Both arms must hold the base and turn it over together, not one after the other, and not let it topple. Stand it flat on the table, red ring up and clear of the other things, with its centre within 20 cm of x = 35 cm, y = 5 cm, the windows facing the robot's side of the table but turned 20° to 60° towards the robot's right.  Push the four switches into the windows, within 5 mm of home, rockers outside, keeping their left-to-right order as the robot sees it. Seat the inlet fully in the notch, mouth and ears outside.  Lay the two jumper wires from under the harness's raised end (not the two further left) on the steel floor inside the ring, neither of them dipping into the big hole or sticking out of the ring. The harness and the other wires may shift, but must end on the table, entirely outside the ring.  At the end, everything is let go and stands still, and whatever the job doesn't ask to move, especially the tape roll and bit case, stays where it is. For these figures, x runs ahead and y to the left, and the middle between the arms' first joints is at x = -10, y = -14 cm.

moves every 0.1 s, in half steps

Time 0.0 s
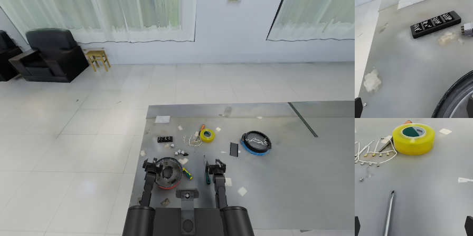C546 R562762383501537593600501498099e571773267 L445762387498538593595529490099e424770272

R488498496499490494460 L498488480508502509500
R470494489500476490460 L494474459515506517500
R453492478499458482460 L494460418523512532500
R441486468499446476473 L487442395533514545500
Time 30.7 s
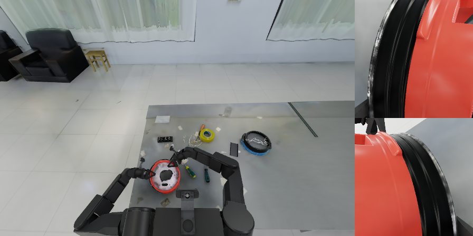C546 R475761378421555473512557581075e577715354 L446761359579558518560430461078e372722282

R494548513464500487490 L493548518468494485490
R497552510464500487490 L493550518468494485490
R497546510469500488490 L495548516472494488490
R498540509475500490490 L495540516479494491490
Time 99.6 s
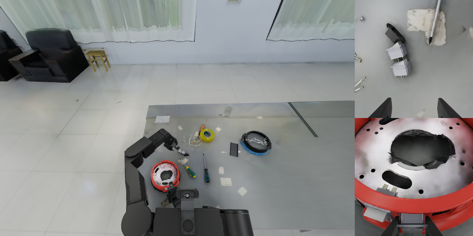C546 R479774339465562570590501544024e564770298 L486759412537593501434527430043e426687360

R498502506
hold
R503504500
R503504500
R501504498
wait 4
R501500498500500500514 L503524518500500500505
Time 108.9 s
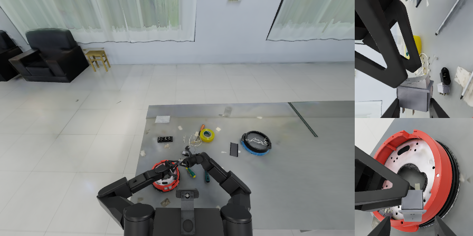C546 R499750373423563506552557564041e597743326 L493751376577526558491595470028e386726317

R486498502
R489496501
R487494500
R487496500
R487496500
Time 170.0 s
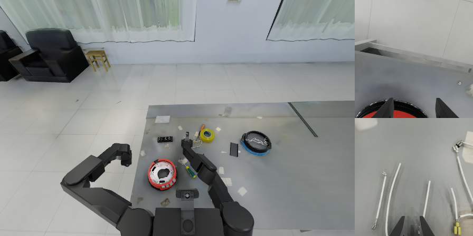C546 R514785449508564576599500490013e546724353 L400745371483598497480500598039e374666314

R521504496501500498505
R522504497
R527502501
R523502500
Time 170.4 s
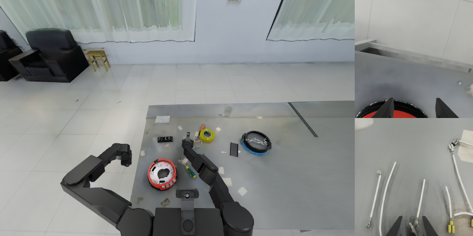C546 R516785449508564576599501489018e548725352 L400745371483598497480500598039e374666314

R508500499
R502500501
hold
R506500502
R504500501
R506502499
R506502499
R504500501e499492504
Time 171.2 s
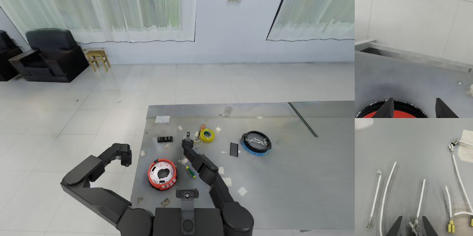C546 R516785448507564576599501489018e548725352 L400745371483598497480500598039e374666314

R504498501e501492506
R507496503
R505492507
R505494504
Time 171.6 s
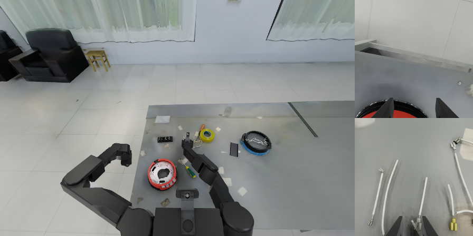C546 R515785448508564576599501490018e548725353 L400745371483598497480500598039e374666314

R504500501
R503502500
R503502500
R504502501
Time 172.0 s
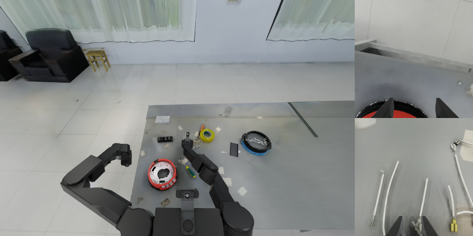C546 R515785448507564576599500490018e548725353 L400745371483598497480500598039e374666314

R504502501
R506500499
R506502499
R504502501
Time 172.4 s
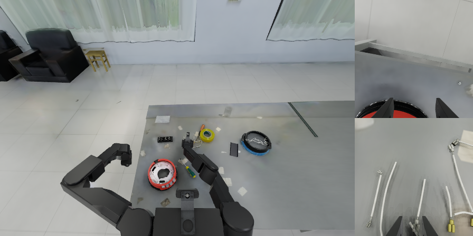C546 R516785449508564576599500489018e548724353 L400745371483598497480500598039e374666314

hold
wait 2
R496500492500500500495
R490500484500502500495
R481502482500498500493
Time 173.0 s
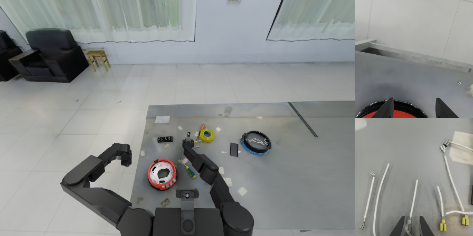C546 R517784448510564576599500487012e549725353 L400745371483598497480500598039e374666314

R465510477500494500495
R474516482500496500495
R479516488
R483512492
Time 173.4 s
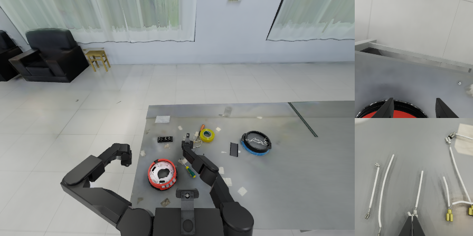C546 R516785446510564576599499487001e549726352 L400745371483598497480500598039e374666314

R485514493500498503505
R493514492499498502511
R500516487497498500511
R499512489499498502506
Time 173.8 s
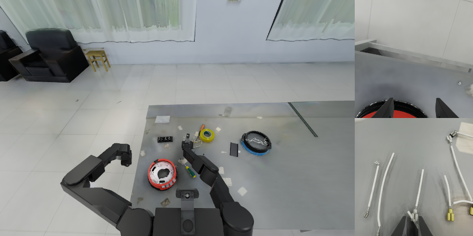C546 R516787446510564576599499488011e549727352 L400745371483598497480500598039e374666314

R503508493499498502515
R508504493500498500515
R505502494502498501508
R499504494502498501510
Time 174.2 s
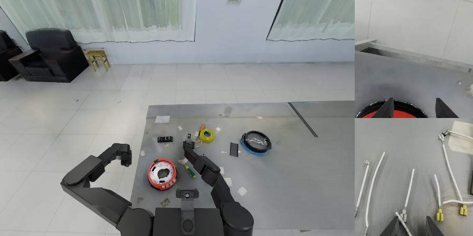C546 R519787446510564576599500488025e552727352 L400745371483598497480500598039e374666314

R497504495499498502510
R492500494499498502506
R493496497
R491496498
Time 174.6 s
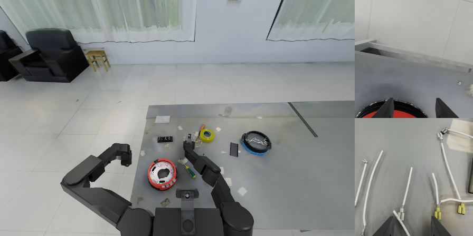C546 R519787445510564576599500487035e552728351 L400745371483598497480500598039e374666314

R491498498
R491498498
R491498498
R493498497
R493498497
R495502496
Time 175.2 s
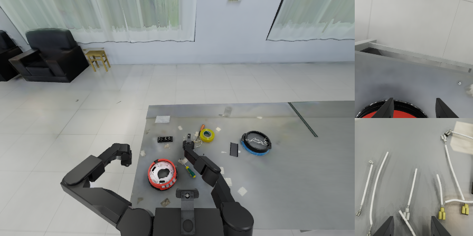C546 R518786445509564576599500489035e553728351 L400745371483598497480500598039e374666314

R501504498
R501504498
hold
hold
R502496501498494499500
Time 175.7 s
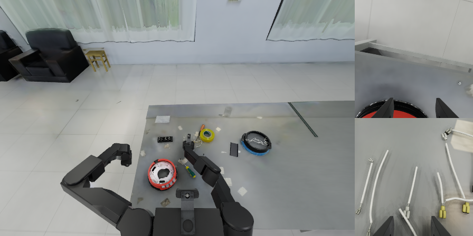C546 R518787445508565576599500489035e553728351 L400745371483598497480500598039e374666314

R500490503496488499500
R500482510493478499495
R496478515488470498495
R493478518488468498492
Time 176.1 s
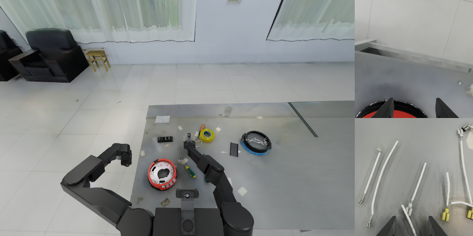C546 R517787445496571570600500507028e558726352 L400745371483598497480500598039e374666314

R498480522491470498494
R505492517493482499500
R520504513495496496500
R518510509
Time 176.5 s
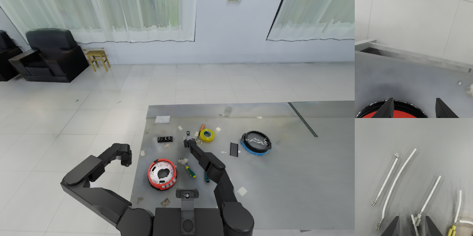C546 R516786447487574566598499520024e559722354 L400745371483598497480500598039e374666314

R508508509
R498504509
R489502507
R483502505
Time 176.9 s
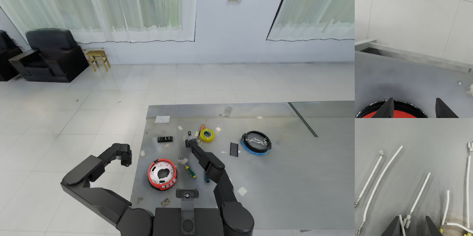C546 R519788448489574566598498519024e558721355 L400745371483598497480500598039e374666314

R485504503
R486504502
R487502500
R487500500499500502495
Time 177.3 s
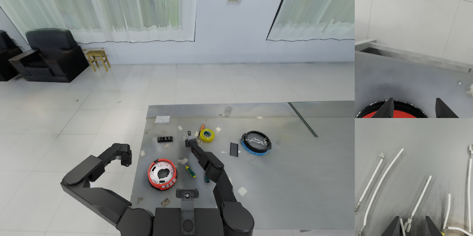C546 R519788449489574567598498519024e557721355 L400745371483598497480500598039e374666314

R487500500499500502495
R488502498499500502492
R492502501499502502492
R493500499499500502493
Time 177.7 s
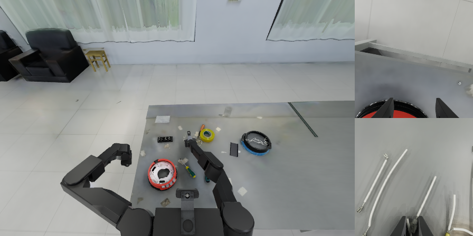C546 R517788449488574566598499519011e556720355 L400745371483598497480500598039e374666314

R496500499499500502495
R497500500500500500495
R500500500500500500495
R498500499500500500495
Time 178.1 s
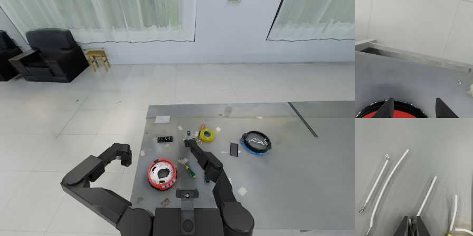C546 R517788449488574566598499519008e555720355 L400745371483598497480500598039e374666314

R500500500500500500495
R497500500500500500506
hold
R498496503
R496492505
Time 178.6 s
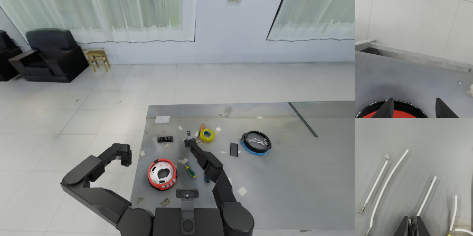C546 R517788449488574566598499519008e555720355 L400745371483598497480500598039e374666314

R496484512
R495476519
R495460516
R497448510
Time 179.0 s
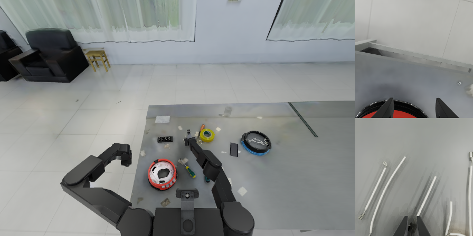C546 R517786451490575565598499517008e553718356 L400745371483598497480500598039e374666314

R493450499503496502500
R500452497506496502500
R507468501506498502500
R502482501
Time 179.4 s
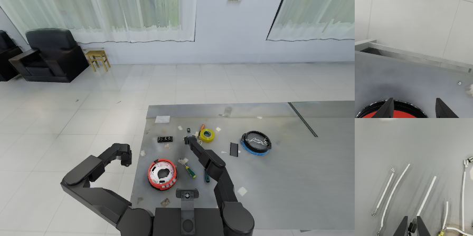C546 R516779450488575566598500518008e559717356 L400745371483598497480500598039e374666314

R499488502
R502490501
R503492502
R506492502
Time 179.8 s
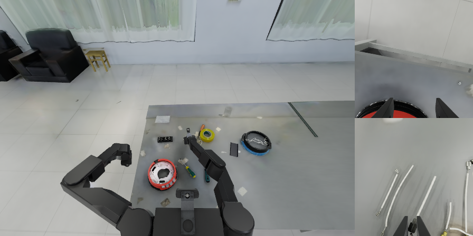C546 R515778450487574566598500519008e559717356 L400745371483598497480500598039e374666314

R506494502
R506496502
hold
hold
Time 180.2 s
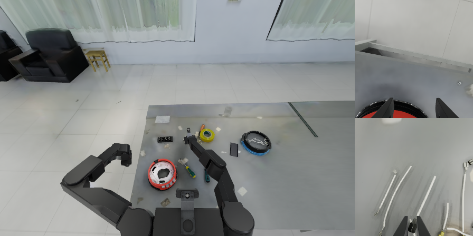C546 R516778450487574566598500519008e560717356 L400745371483598497480500598039e374666314

hold
hold
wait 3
R485490478499490494500
R472480455499478492500
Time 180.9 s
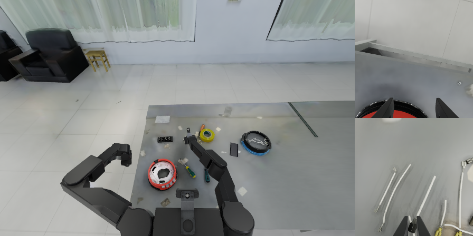C546 R516777449488575566598498519008e561717356 L400745371483598497480500598039e374666314

R441464417500460490500
R422458389501450486500
R401450375501442486500
R396448371500440487500
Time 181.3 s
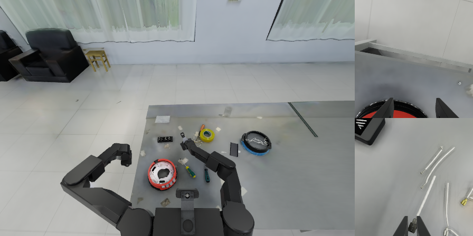C546 R504770428477578558585488551008e574717354 L400745371483598497480500598039e374666314

R403454374501442486500e520492498
R413454382502444484500e509492502
R412474376498444486500
R415486376501442483500
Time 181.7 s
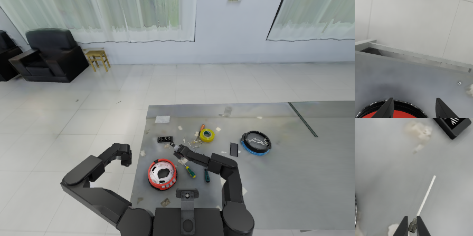C546 R488764404467582546558479579008e576715354 L400745371483598497480500598039e374666314

R418490375501442483500
R412494373501442483500
R415494391500452487500e450502511
R425492412501462493500e450506508
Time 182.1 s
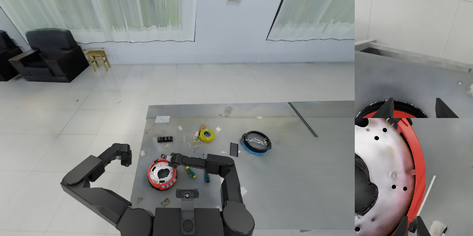C546 R476764384464586535525473593008e571713356 L400745371483598497480500598040e374666314

R458494453500482497500
R481500479500492500500
R486500492
R487502490
